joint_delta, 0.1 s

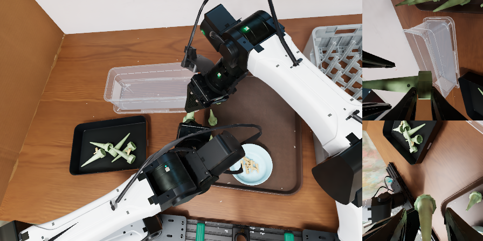R joints 41 123 125 -78 -40 4, 288 118 235, -26 62 -74, 56 -53 -64, 38. L joints -55 64 49 -48 -50 57, 245 131 211, 80 20 -56, -60 26 -76, 14. Camera 40 24 754, 37 22 -91, 10 -98 -19

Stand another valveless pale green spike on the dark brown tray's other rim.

R506509516514514523501 L500500500500500500494
